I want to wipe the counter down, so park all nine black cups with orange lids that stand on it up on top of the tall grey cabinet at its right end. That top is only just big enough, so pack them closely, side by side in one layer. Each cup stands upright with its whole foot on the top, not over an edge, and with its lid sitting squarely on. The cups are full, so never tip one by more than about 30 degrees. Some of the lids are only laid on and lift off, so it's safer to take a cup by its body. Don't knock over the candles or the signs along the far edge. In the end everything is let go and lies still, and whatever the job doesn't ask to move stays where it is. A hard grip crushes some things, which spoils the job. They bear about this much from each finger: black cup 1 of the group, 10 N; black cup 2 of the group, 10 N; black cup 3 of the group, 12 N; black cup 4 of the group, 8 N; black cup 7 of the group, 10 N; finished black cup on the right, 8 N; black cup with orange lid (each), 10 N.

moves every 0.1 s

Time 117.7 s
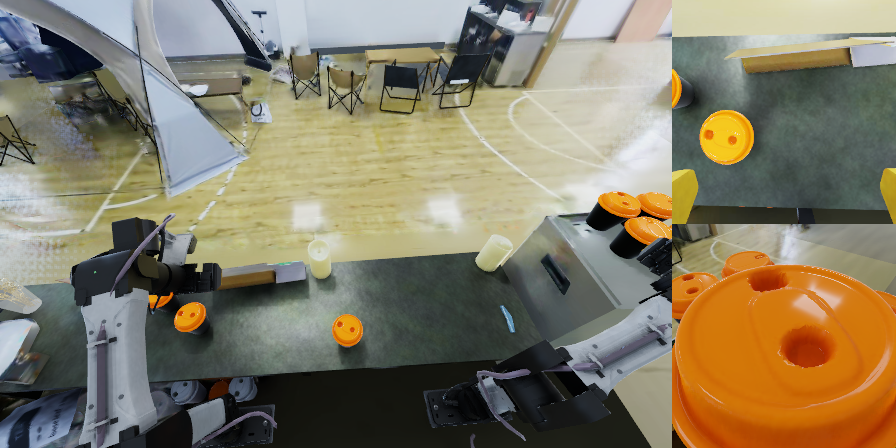C550 R671614322571536561565501424072 L411643326496589545600500510094

hold
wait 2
R509513501
R517525503
R515530504
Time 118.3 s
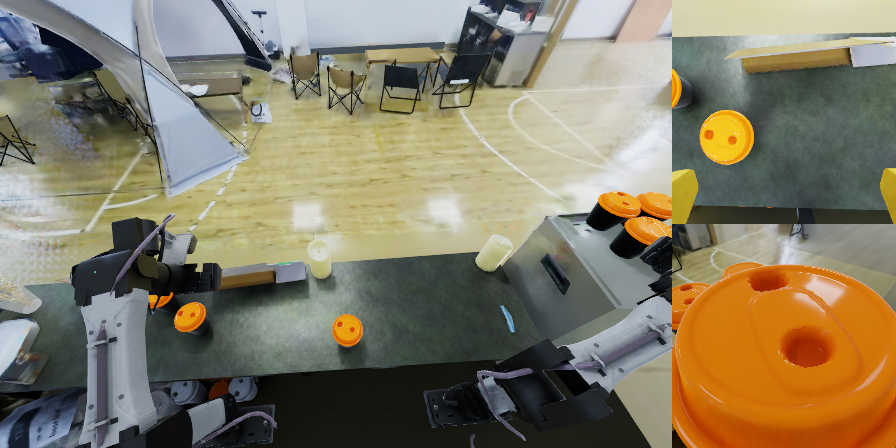C550 R673615323572532562565500424072 L411643326496589545600500510094

R516540504498500505500
R517538503499500504500
R512529501499500503500
R510530500499500504500
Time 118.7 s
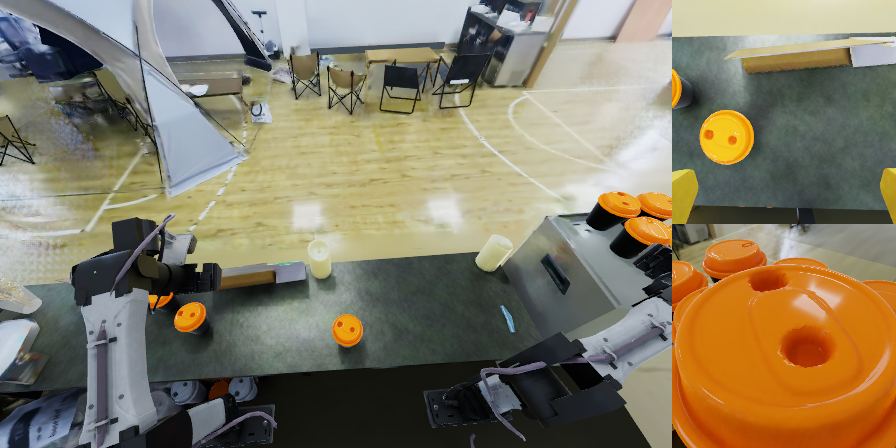C550 R678623325571534561565500424072 L411643326496589545600500510094

R510527500
R508523499
R508525500499499504500
R508524500499499503500
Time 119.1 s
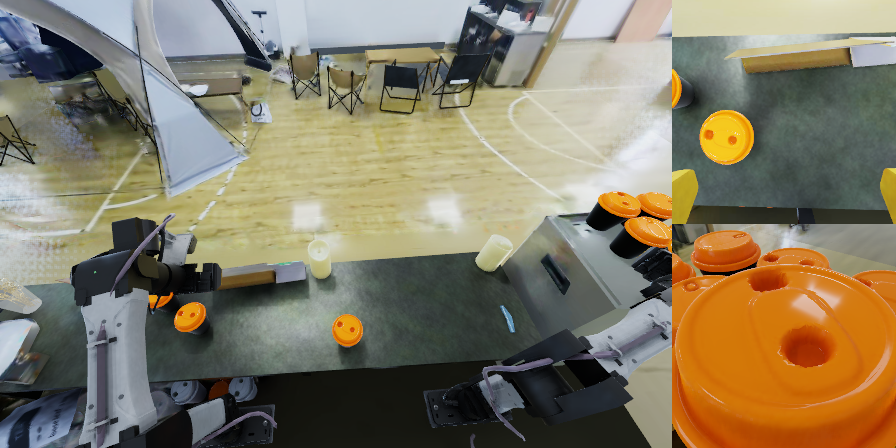C550 R681626326571534561565501424072 L411643326496589545600500510094

R508524500
R505522499499499503500
R504521498499500503500
R504519498
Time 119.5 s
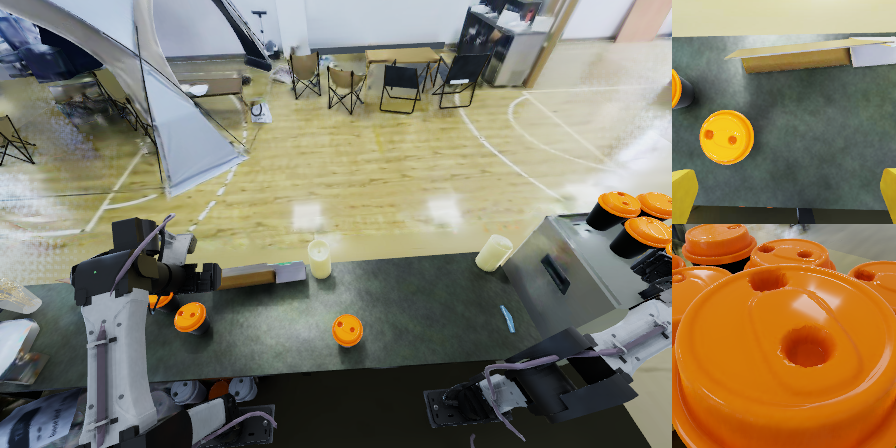C550 R683629326571534561565501424072 L411643326496589545600500510094

R505520499
R506522499499500503500
R506522498499500503500
R504519498499499503500
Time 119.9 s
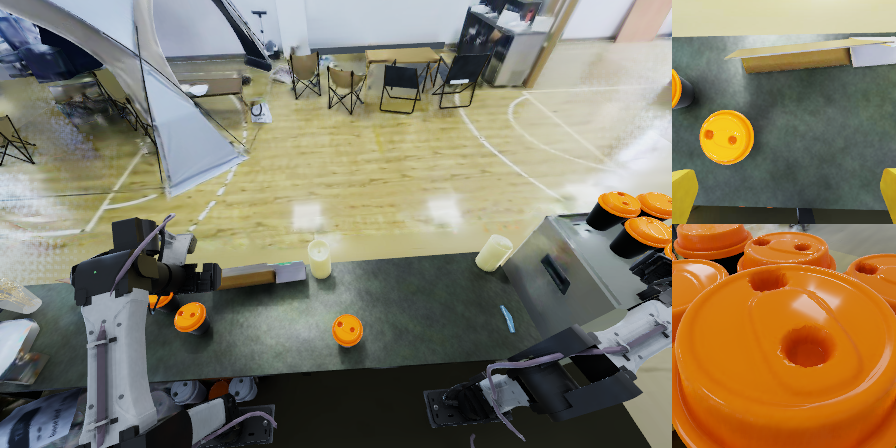C550 R685631326571534561565501424072 L411643326496589545600500510094

R502516497
R500514498
R500513498
R500513498
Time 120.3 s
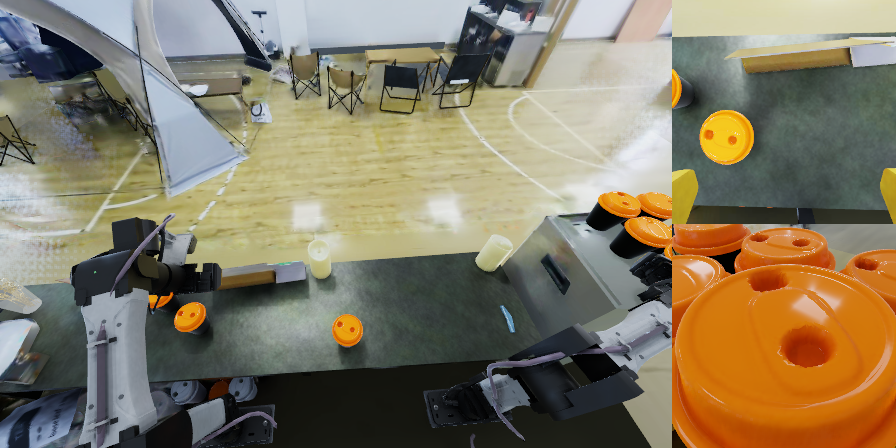C550 R685632326571535562565501424072 L411643326496589545600500510094

R500513498
R499511499
R500506500
R500503500
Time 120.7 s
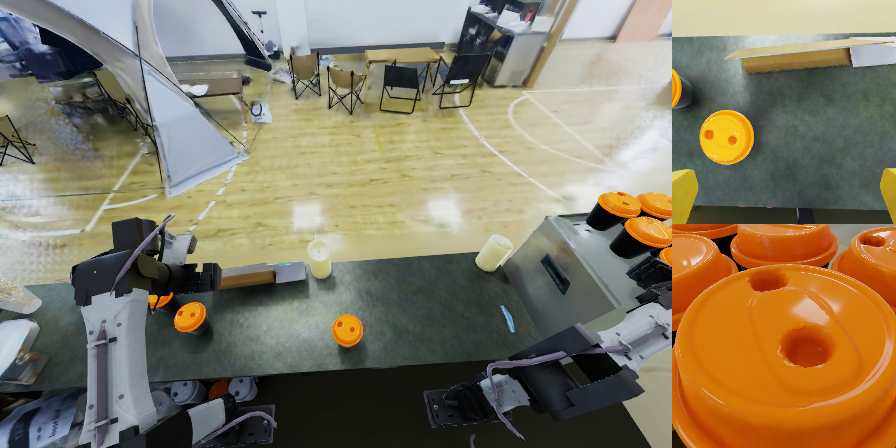C550 R685635326570536562566502425072 L411643326496589545600500510094

hold
hold
hold
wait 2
R500500500500501500511
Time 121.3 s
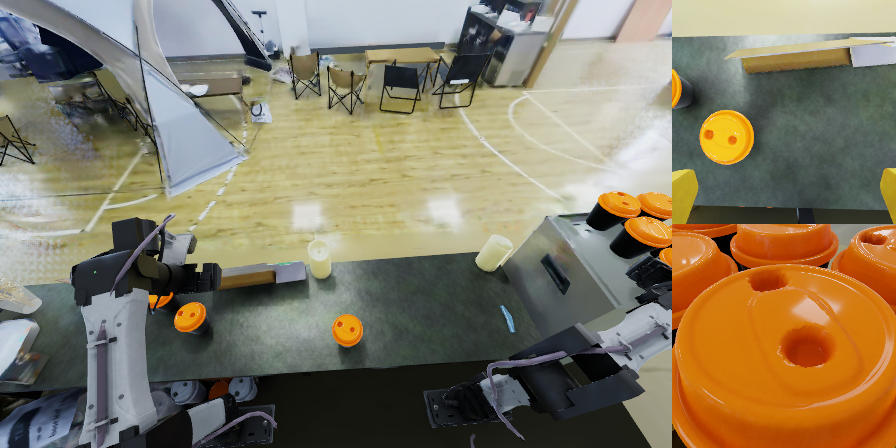C550 R685635326570536562566502425074 L411643326496589545600500510094

R500499500500501500511
R500500500500501500505
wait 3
R494494495
R488489491
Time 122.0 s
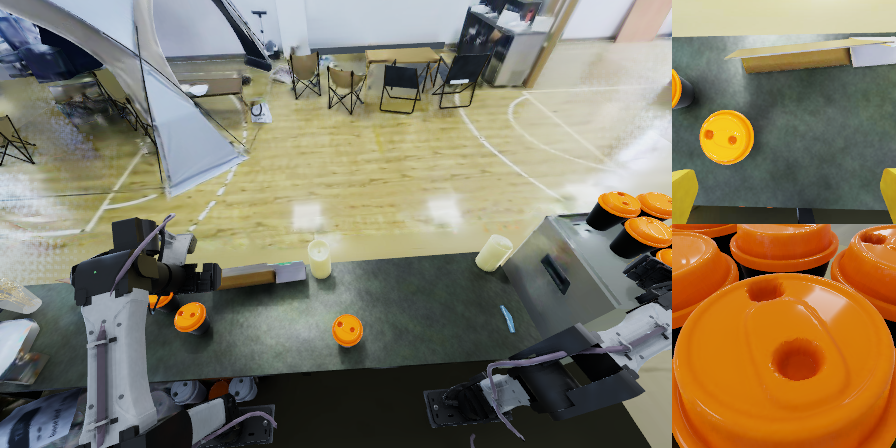C550 R685636326569537562566502425082 L411643326496589545600500510094

R483484487
R480476484
R479473484501500497500
R479473485501499497500
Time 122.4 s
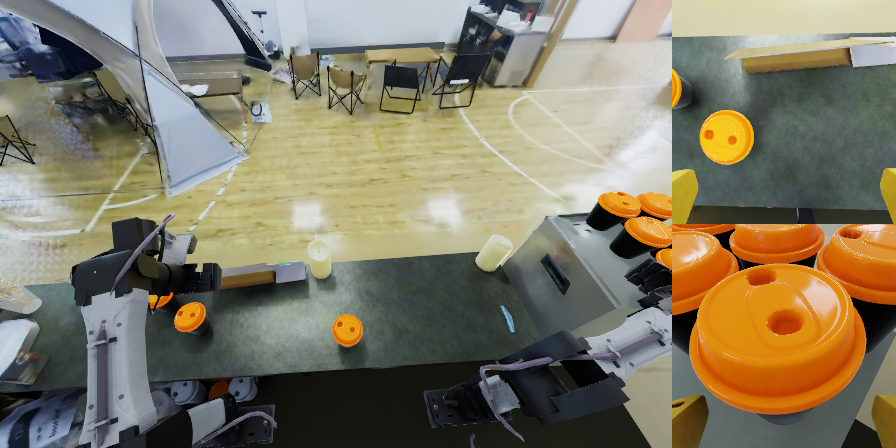C550 R680633321570539560564503423082 L411643326496589545600500510094

R474469483501498497500
R470462481501497496500
R468455481502497494512
R469449482502497492512
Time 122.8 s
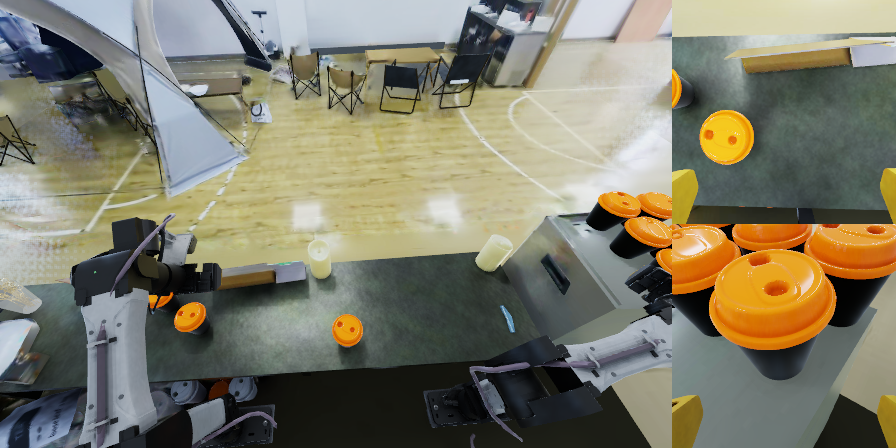C550 R672629313569542559563505422091 L411643326496589545600500510094

R477458490502496492506
R486468497502496492500
R492478501501496495500
R494482501501497496500
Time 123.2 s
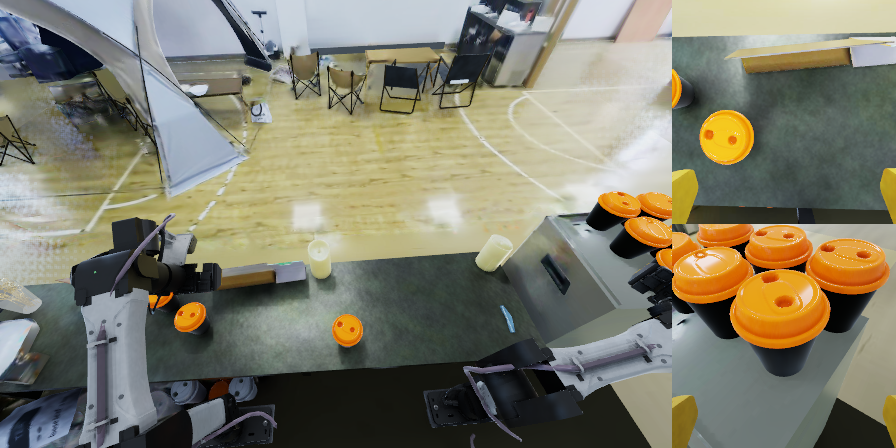C550 R669624311570539560564504423093 L411643326496589545600500510094

R494482500501498496500
R495482500501498496500
R495485500500499496500
R496490500500499497500
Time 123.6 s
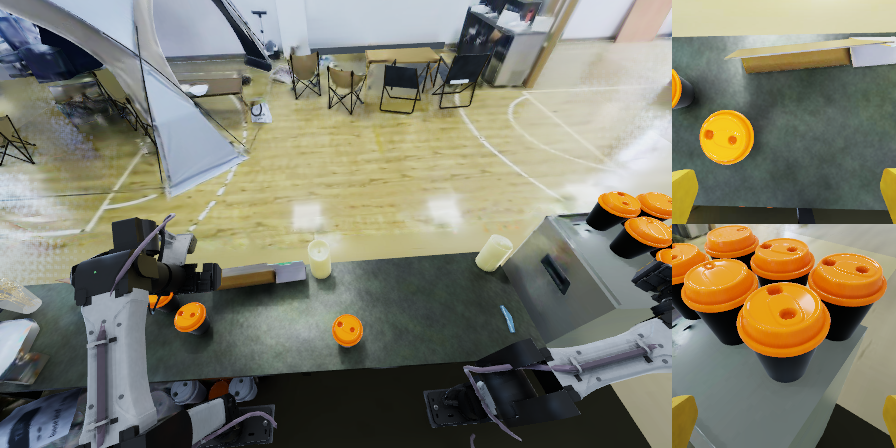C550 R668620311570537561565502424093 L411643326496589545600500510094

R497495500
R498497500
hold
hold
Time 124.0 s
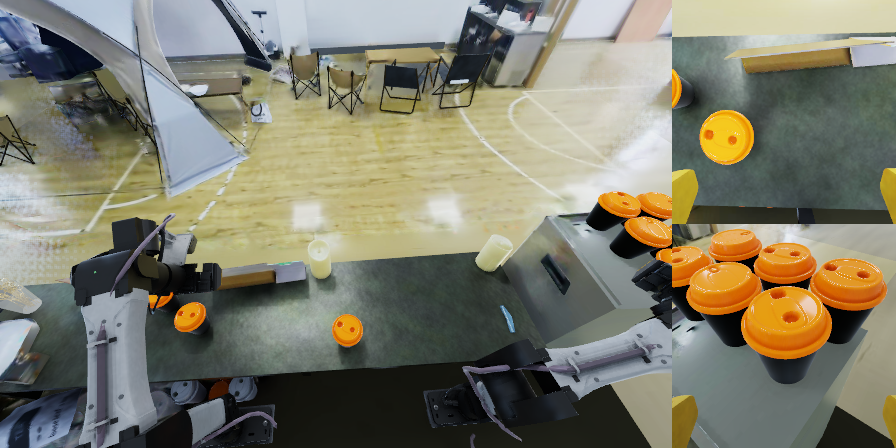C550 R668619311570536562566502425093 L411643326496589545600500510094

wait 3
L499501500
L498505501500497502500
L496512503500494504500
L493520503500490506500
L491526502500486507500
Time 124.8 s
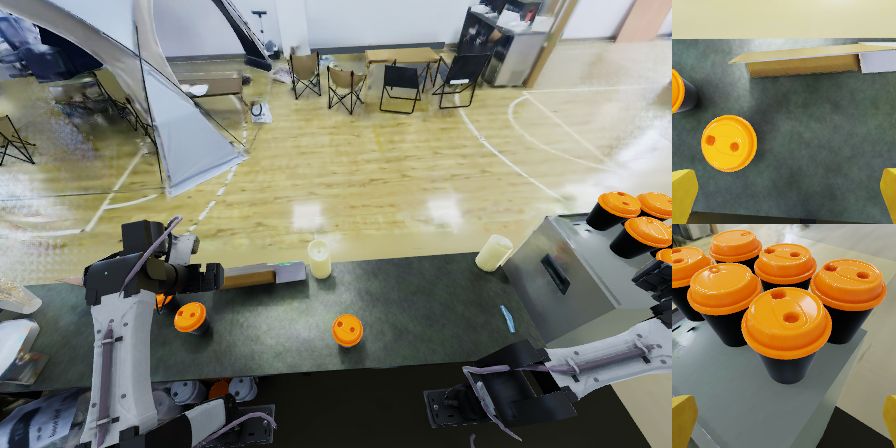C550 R668619311570536562566502425093 L410647329491588546599503514094

L488530501501482509500
L486533499502479511500
L484536497504476512500
L483538494507473513500
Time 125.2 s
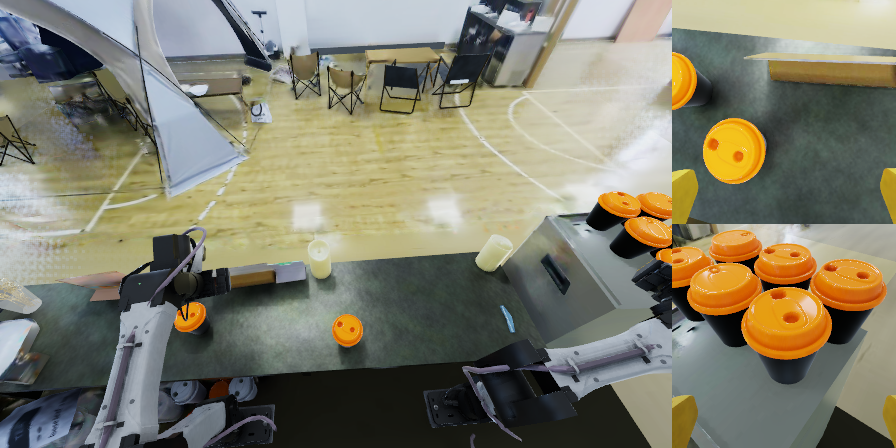C550 R668619311570536562566502425093 L408659331474585547595512530094

L482538491510472513500
L482537487512471513500
L482535484515470513500
L483533481517470513500
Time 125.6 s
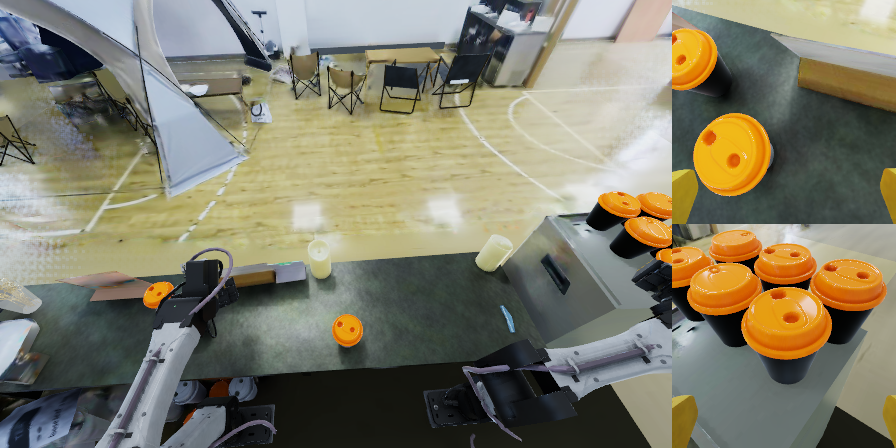C550 R668619311570536562566502425093 L405672330453573549583518553094

L483531477519471512500
L482527474521473512500
L483523472522475511500
L484519472521477510500
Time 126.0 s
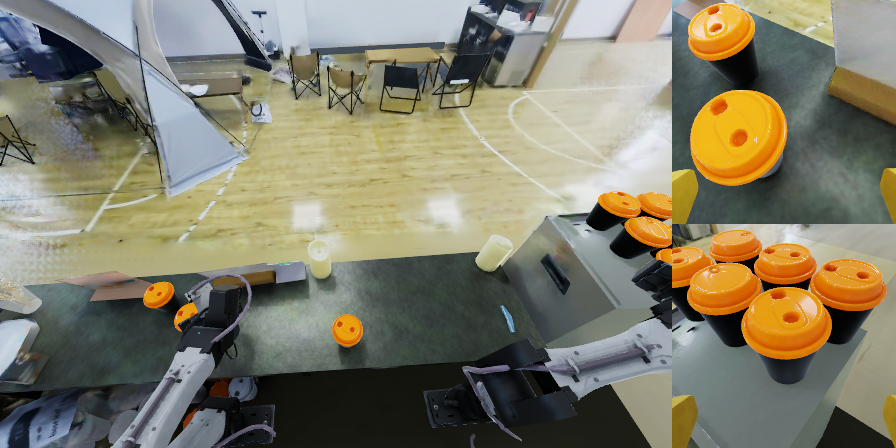C550 R668619311570536562566502425093 L403683324435557551568512573094

L485515473519480508500
L486511475517483507500
L489507479514486506500
L491504484510489505500
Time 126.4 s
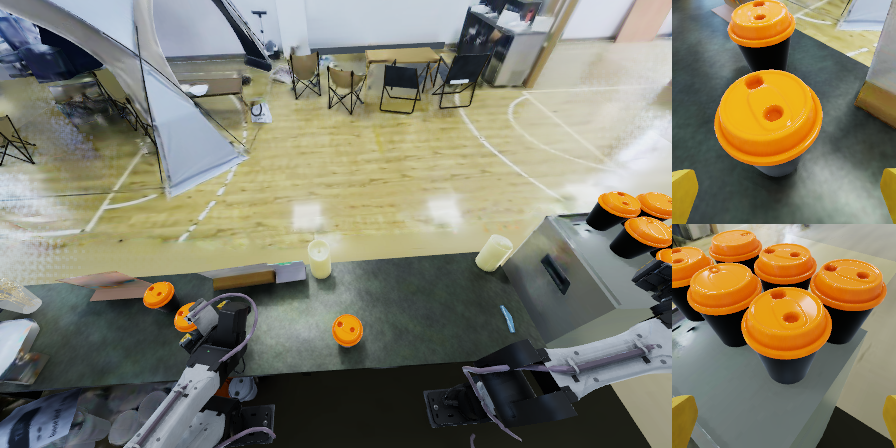C550 R668619311570536562566502425093 L400688318426545550557504582094

L493501490506492504500
L495499493504495503500
L496498495503496502500
L497500495502497502500
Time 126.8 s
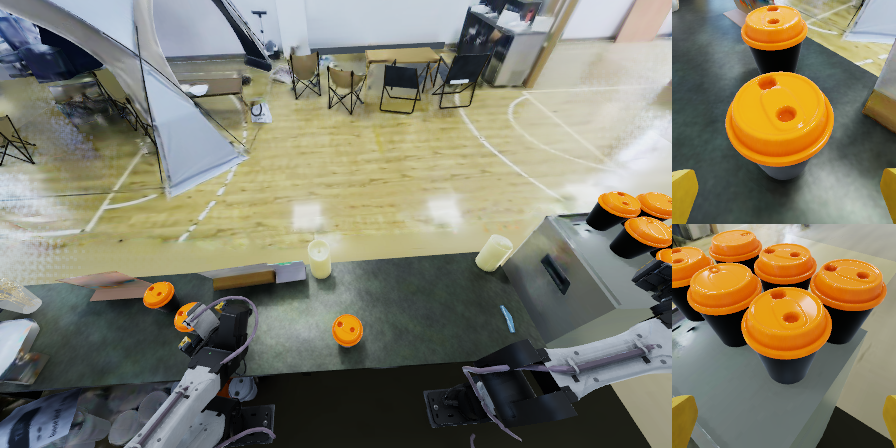C550 R668619311570536562566502425093 L399688317423542548554501584094

L497500496501498502500
L498500496501498502500
L498500497
L499500498
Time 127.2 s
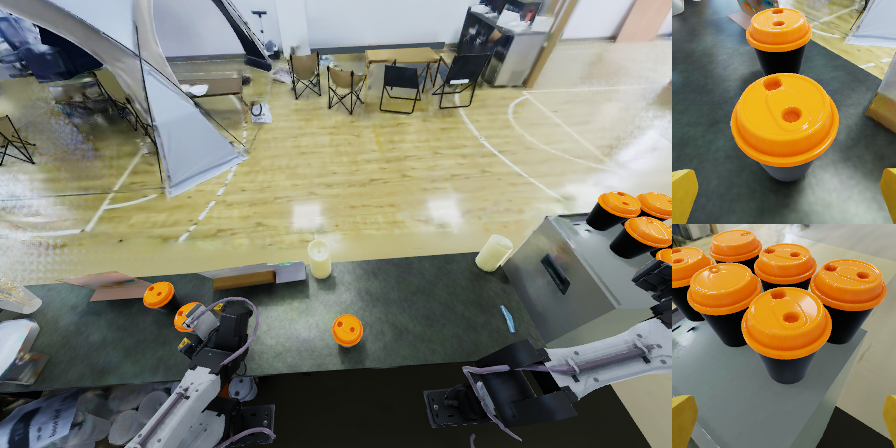C550 R668619311570536562566502425093 L399688316422541547552501585094

hold
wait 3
R500501503
R497503510500497500500
R493507521500493500500
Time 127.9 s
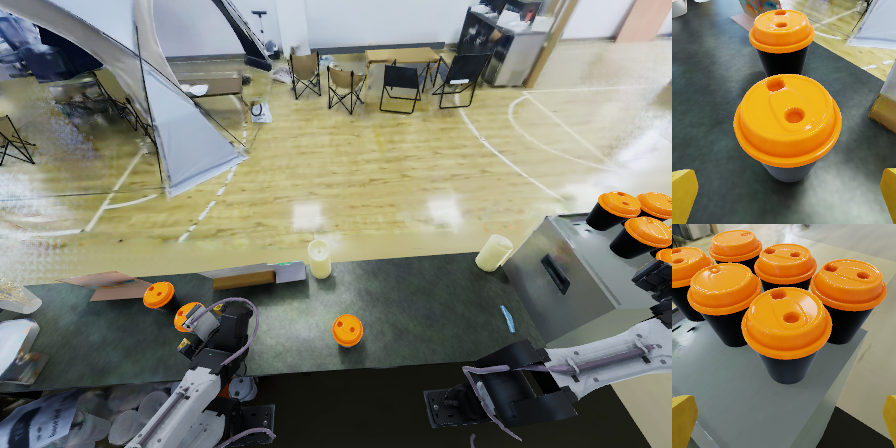C550 R667619312570536562566501425093 L399687316422540547552501585094

R487513533500488500500
R480521545500483501500
R472532555499479503500
R463538563498475504500
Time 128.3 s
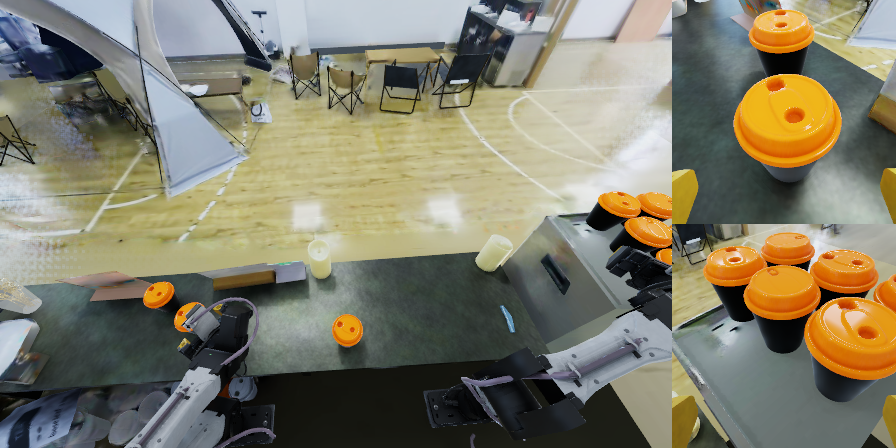C550 R661622325559534573578500437093 L399687316422540547552501585094

R452542568498471503500
R441543569499468503500
R429546568498465503500
R417548564498463503500
